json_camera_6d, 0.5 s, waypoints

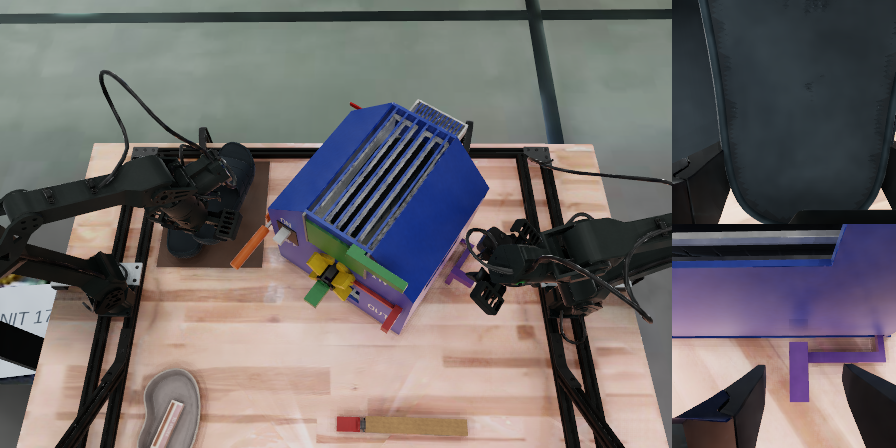R 265 80 936, -44 9 89, 58 -73 36, 40. L -262 12 1024, 12 33 94, 96 21 -20, 68. Camera 1020, -1 -43 -90
{"right": {"position": [0.265, 0.080, 0.936], "rotation": [-0.686, -0.675, -0.272, 0.579, -0.733, 0.358], "gripper": 0.040}, "left": {"position": [-0.262, 0.012, 1.024], "rotation": [0.260, -0.921, 0.289, 0.958, 0.208, -0.198], "gripper": 0.068}}

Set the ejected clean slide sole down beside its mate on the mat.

{"right": {"position": [0.265, 0.080, 0.936], "rotation": [-0.685, -0.676, -0.272, 0.583, -0.732, 0.353], "gripper": 0.040}, "left": {"position": [-0.256, 0.015, 1.049], "rotation": [0.267, -0.905, 0.332, 0.952, 0.194, -0.237], "gripper": 0.055}}
